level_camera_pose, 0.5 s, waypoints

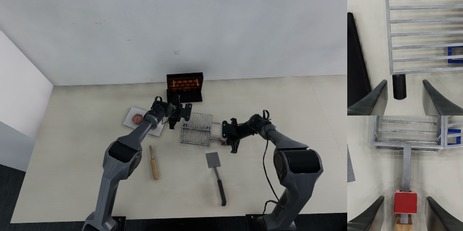R 223 892 335, -39 92 6, 13 -1 99, 42. L 11 869 467, 33 87 36, -18 43 -88, 35. Camera 915, -2 89 46, 100 2 0
R556723334461592506513499599042 L503717367533587536482543412035

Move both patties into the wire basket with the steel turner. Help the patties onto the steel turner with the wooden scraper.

R555721334458591508515499599042 L503715368533586538485545412036
